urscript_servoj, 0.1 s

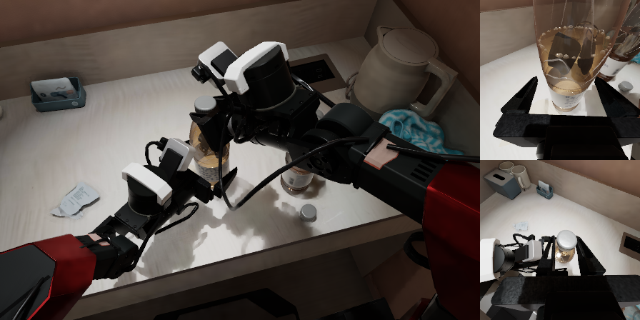R joints 34 104 -92 21 1 0, 377 -63 240, 70 49 -51, 57 -82 0, 33. L joints -49 123 -57 -51 -3 -5, 376 -60 99, 67 -70 -24, -72 -69 1, 100. Camera 29 -45 654, 51 -10 -85, -20 -98 0
servoj([0.5964, 1.8205, -1.6144, 0.3630, 0.0157, -0.0018]) # right
rq_move(171) # right
servoj([-0.8577, 2.1534, -0.9962, -0.8958, -0.0533, -0.0792]) # left
rq_move(3) # left

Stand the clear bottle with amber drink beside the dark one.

servoj([0.5970, 1.8205, -1.6141, 0.3609, 0.0154, -0.0018]) # right
rq_move(255) # right
servoj([-0.8537, 2.1555, -0.9943, -0.8996, -0.0595, -0.0780]) # left
rq_move(106) # left
